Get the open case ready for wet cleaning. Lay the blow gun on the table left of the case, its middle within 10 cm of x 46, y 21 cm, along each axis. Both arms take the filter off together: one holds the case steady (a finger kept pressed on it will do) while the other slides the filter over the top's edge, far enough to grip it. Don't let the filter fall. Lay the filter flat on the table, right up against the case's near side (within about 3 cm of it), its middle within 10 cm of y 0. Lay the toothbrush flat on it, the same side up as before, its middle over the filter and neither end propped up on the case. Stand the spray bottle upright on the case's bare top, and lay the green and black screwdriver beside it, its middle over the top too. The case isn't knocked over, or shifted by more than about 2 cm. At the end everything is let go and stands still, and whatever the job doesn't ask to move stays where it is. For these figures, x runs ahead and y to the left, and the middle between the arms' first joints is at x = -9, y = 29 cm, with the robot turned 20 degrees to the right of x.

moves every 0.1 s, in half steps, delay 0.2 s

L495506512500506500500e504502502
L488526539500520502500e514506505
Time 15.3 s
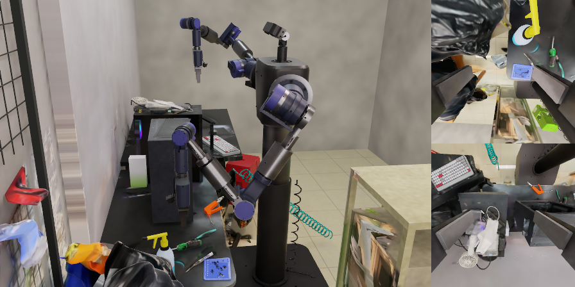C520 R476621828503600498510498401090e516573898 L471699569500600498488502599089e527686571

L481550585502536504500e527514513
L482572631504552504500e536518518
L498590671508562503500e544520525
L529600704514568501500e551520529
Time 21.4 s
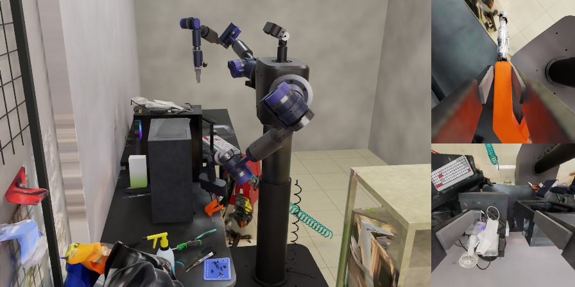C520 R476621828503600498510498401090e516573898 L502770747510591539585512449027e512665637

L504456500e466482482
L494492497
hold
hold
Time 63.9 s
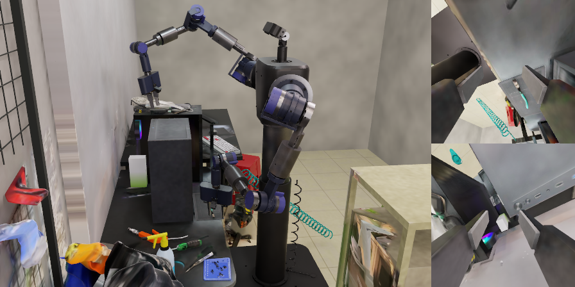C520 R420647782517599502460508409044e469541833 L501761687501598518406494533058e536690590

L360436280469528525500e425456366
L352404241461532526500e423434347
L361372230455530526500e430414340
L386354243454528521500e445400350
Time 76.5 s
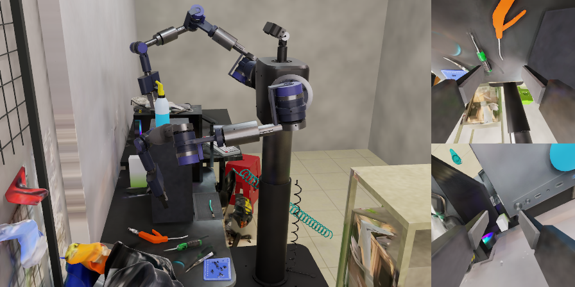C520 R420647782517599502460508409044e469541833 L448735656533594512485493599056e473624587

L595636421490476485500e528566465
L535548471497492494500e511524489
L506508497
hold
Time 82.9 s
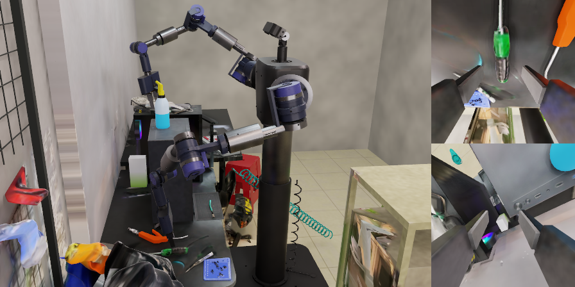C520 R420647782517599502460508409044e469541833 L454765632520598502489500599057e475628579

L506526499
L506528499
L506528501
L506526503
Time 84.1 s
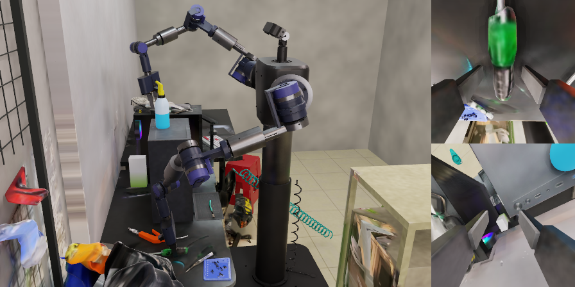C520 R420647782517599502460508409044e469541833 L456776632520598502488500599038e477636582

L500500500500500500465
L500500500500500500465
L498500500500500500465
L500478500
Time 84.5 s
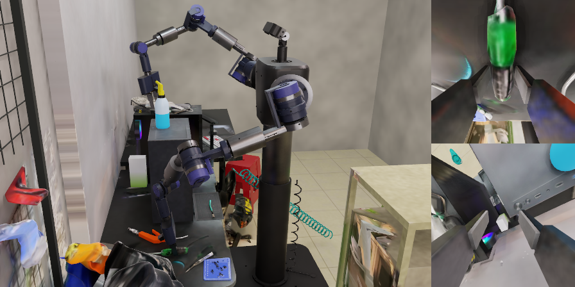C520 R420647782517599502460508409044e469541833 L456776632520598503487500599036e477634581

L500458500
L496432500
L498414500
L494448499
L494488499
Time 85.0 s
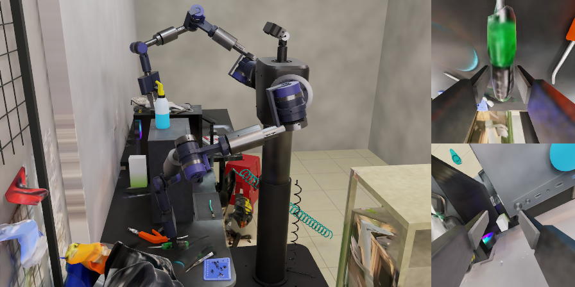C520 R420647782517599502460508409044e469541833 L457763632520598503487500599036e475628578

hold
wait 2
L487478511500494500490e495488508
L449422545498480502490e484452522
L413348587500464504490e475408544
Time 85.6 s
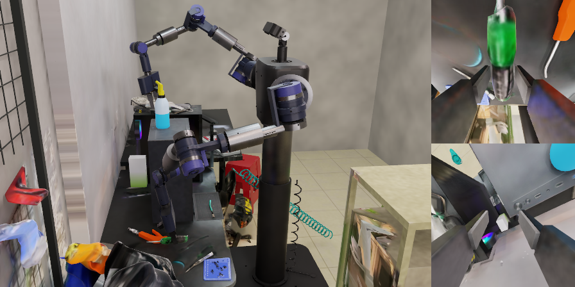C520 R420647782517599502460508409044e469541833 L456760632520598502486501599036e473620578

L401280620502454504490e476366556
L413232640502450502490e485340565
L445206645504450500490e503326569
L486210635504456498490e522328561
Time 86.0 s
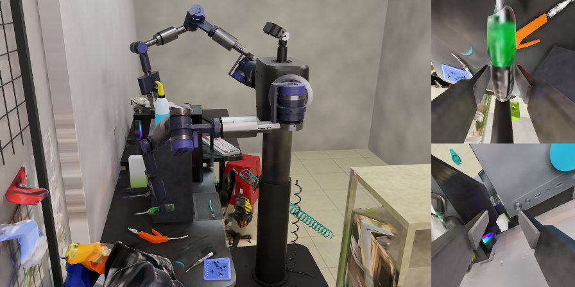C520 R420647782517599502460508409044e469541833 L437716656517598508453500588036e471597587

L517240612504464496490e535348552
L532300584502474496490e536384540
L525380549500488498490e526432525
L510456517e511474509
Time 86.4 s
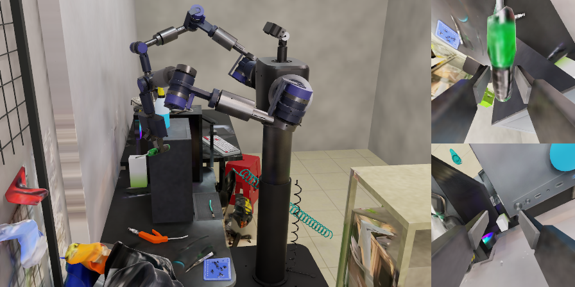C520 R420647782517599502460508409044e469541833 L440660682516597516429500570036e475568599

L502492502
hold
hold
hold
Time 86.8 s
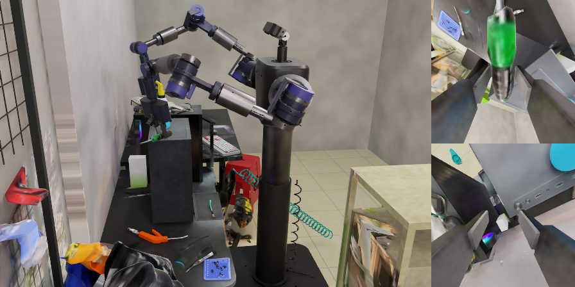C520 R420647782517599502460508409044e469541833 L441656683516597516428500570036e477563604

L498500522500494502490e502502518
L492500578498478502490e507510569
L496502636496464502490e515522624
L513504666498460502490e529532648
L528506656500466502490e537532632
L528504603500480500490e529524587
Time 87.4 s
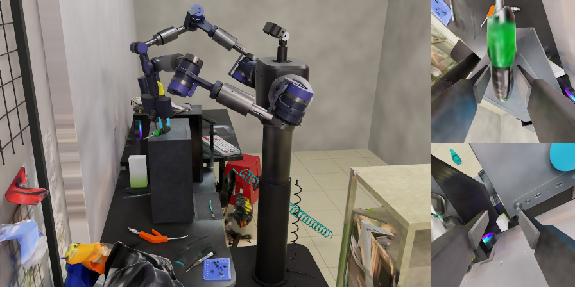C520 R420647782517599502460508409044e469541833 L439656708510598518413500549036e480566620

L514502542500494500490e513510533
L501502506
hold
hold
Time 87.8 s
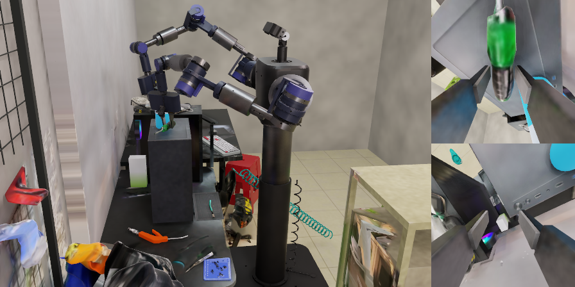C520 R420647782517599502460508409044e469541833 L443657721508598519409500541036e484570635

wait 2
L500512502
L500524502
L500516500
L500508500
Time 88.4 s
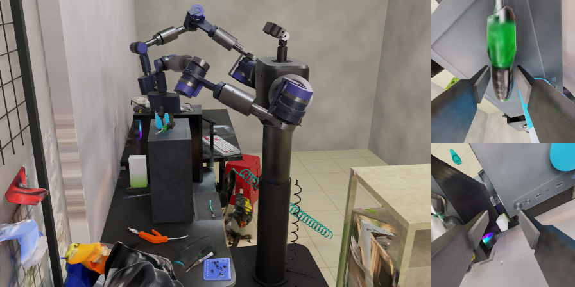C520 R420647782517599502460508409044e469541833 L443659721508598519409500541036e484571635

L500508500
L500506500
L500506500
hold
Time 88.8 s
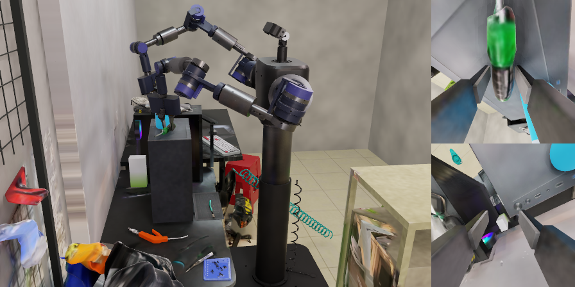C520 R420647782517599502460508409044e469541833 L443661721509598519409500541036e484572635

hold
L500500500500500500515
L500500500500498500515
L500500500500500500509
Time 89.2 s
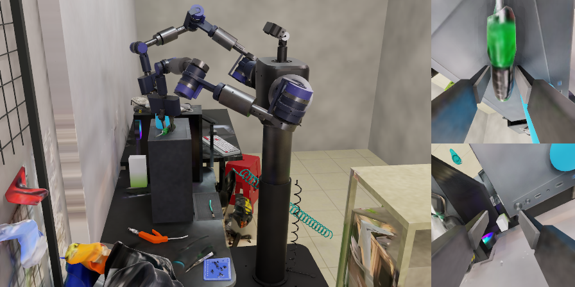C520 R420647782517599502460508409044e469541833 L443661721509598519409500541040e484572635

hold
hold
hold
hold
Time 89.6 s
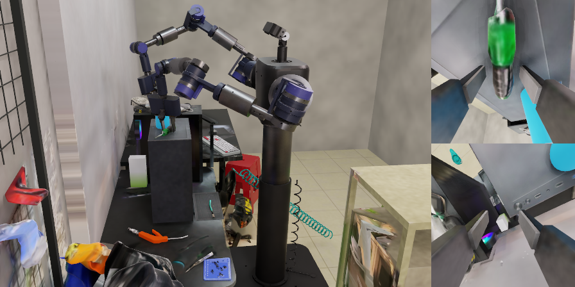C520 R420647782517599502460508409044e469541833 L443661721509598519409500541050e484570634

L499466494
L495432487
L494414465
L496410443
L496446465
L497486492
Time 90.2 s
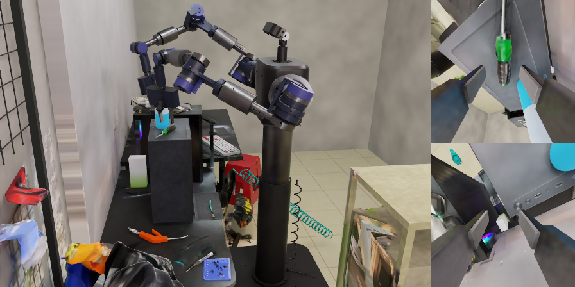C520 R420647782517599502460508409044e469541833 L442645714508598518409500541050e484565630

Le495506493
hold
hold
hold
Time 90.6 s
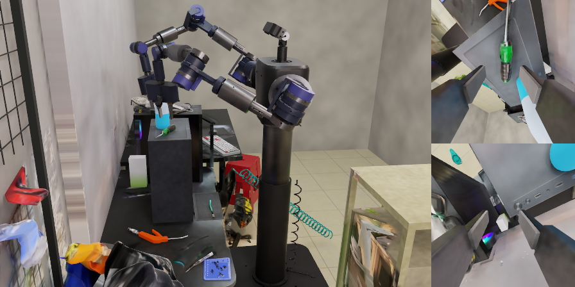C520 R420647782517599502460508409044e469541833 L442643713508598519409500541050e484562626

hold
hold
hold
hold
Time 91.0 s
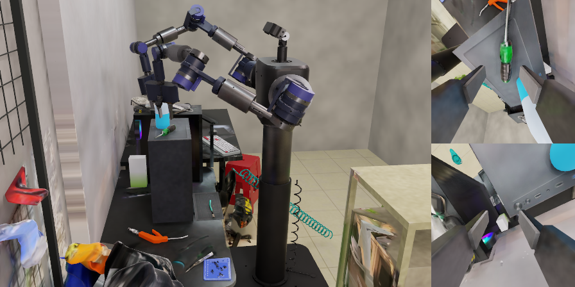C520 R420647782517599502460508409044e469541833 L442643713508598519409500541050e483562626

hold
hold
hold
hold
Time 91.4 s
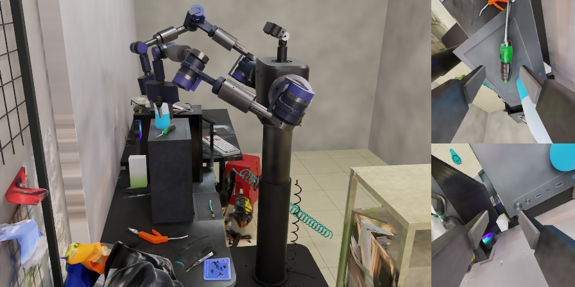C520 R420647782517599502460508409044e469541833 L442643713508598519409500541050e483562626

hold
hold
hold
hold
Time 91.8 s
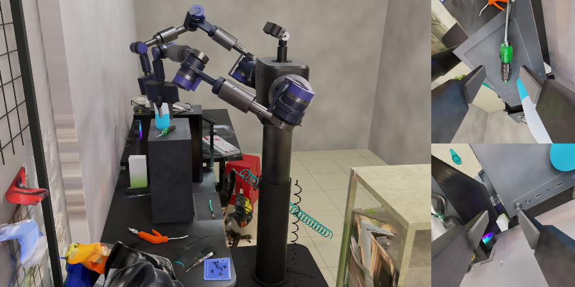C520 R420647782517599502460508409044e469541833 L442643713508598519409500541050e483562626

done
